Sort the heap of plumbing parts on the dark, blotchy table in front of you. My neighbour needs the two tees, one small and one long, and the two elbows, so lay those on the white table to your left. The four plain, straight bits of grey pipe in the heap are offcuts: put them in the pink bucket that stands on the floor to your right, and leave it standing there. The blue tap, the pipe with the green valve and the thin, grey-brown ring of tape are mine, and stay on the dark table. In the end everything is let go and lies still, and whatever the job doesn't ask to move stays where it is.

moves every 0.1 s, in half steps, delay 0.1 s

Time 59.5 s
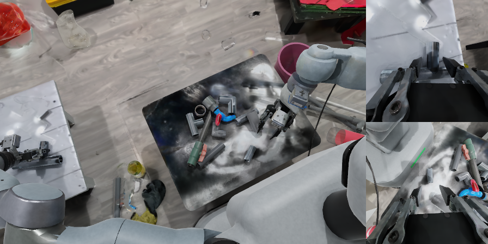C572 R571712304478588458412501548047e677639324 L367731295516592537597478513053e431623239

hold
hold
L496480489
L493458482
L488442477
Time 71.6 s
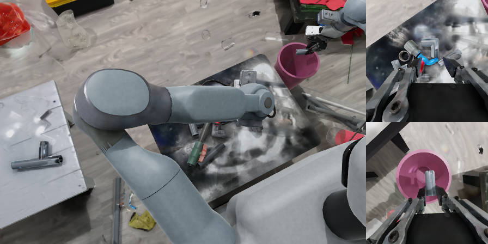C572 R634734407491599511515491598024e680637320 L544712334502594535600501491053e465598288

L518502499
L516500503
L515500505e495544507
L515502505e491556505
L517502501
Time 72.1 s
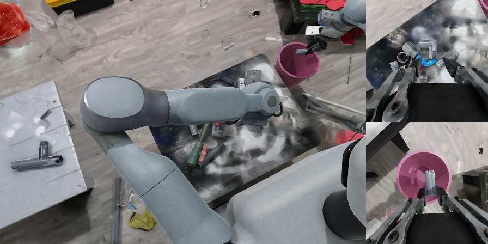C572 R634734407491599511515491598024e680637320 L547712334502594535600501491053e463608289

L508500501
Le497514501
Le497512501
hold
hold
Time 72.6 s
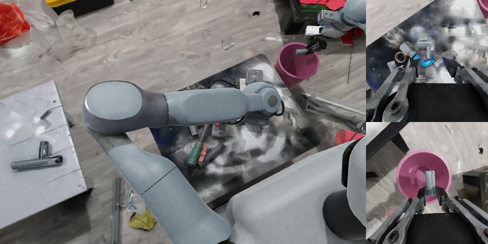C572 R634734407491599511515491598024e680638320 L548713335503594534600500492053e463614290

hold
R497524501 L503522508
R493550501 L504544517
R494566498 L501562518
R501570498 L500564520e507564509
R505570498 L502558516e506560507
